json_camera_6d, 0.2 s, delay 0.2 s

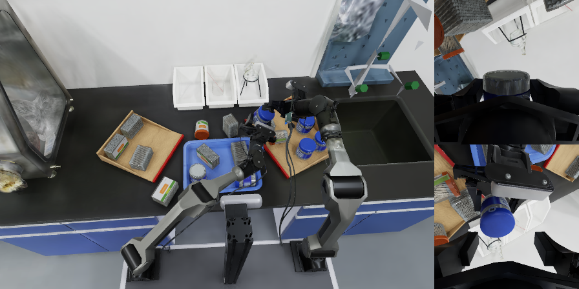R 218 -125 986, -47 -5 88, -85 -23 -47, 80. L 179 -103 1103, 18 -82 54, -90 -36 -24, 67. Camera 1032, -1 -55 -83
{"right": {"position": [0.218, -0.125, 0.986], "rotation": [-0.223, 0.973, -0.067, -0.854, -0.228, -0.468], "gripper": 0.080}, "left": {"position": [0.179, -0.103, 1.103], "rotation": [-0.387, 0.447, 0.807, -0.904, -0.357, -0.236], "gripper": 0.067}}

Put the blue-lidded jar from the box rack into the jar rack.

{"right": {"position": [0.222, -0.120, 0.998], "rotation": [-0.288, 0.949, -0.131, -0.858, -0.317, -0.404], "gripper": 0.081}, "left": {"position": [0.182, -0.098, 1.091], "rotation": [-0.496, 0.380, 0.781, -0.855, -0.371, -0.363], "gripper": 0.051}}
